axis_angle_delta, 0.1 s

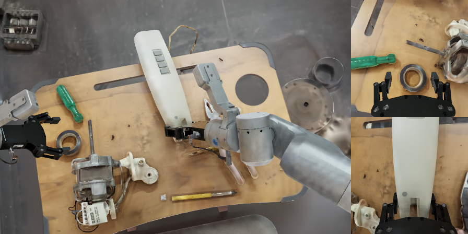R 402 -16 34, 39 43 -81, 14 -90 -42, 53. L 431 253 57, 7 -73 -68, -97 -21 12, 69. Camera 145 47 991, 28 -6 -96, -19 -98 0

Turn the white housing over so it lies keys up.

right position: 0.1 0.0 -0.1; rotation: -1.00 -0.03 -0.05 0.4; gripper: 6.9
left position: -0.5 0.8 -0.3; rotation: 0.62 -0.61 -0.49 4.0; gripper: 6.9
